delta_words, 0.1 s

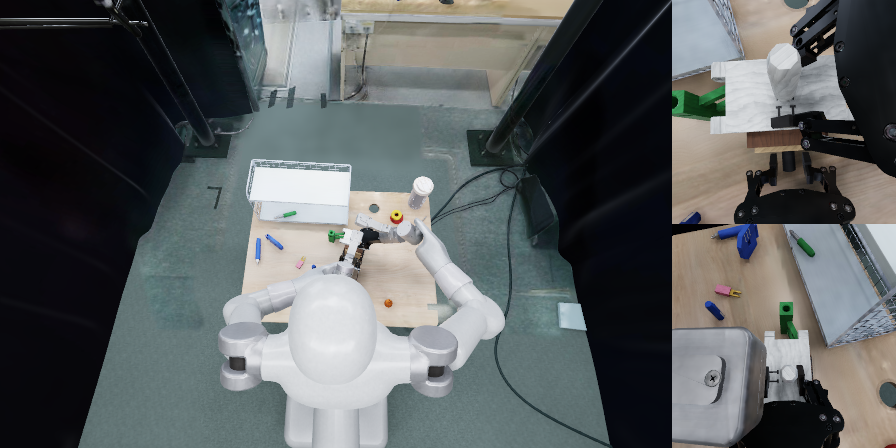R 78 1287 469, -68 71 19, 27 0 96, 33. L 55 1363 405, 15 86 49, 96 0 -29, 31. Camera 1415, -1 92 38, 100 1 0

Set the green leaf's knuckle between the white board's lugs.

R right 18 up 20 near 2 tipaway 0 open 1 L left 5 up 19 near 12 tipaway 0 close 1
